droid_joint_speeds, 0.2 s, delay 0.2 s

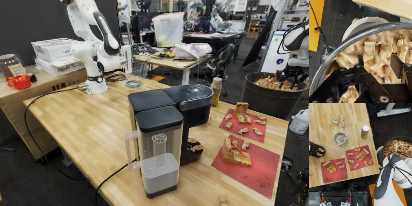R joints -44 34 -4 -99 3 133 11, 444 -498 162, -1 0 -100, 88 47 -1, 48. Camera 264 598 542, 69 -52 -50, -61 -79 -2

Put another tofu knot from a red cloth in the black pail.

[0.00, 0.01, 0.00, 0.00, 0.00, 0.00, 0.00, 0.45]
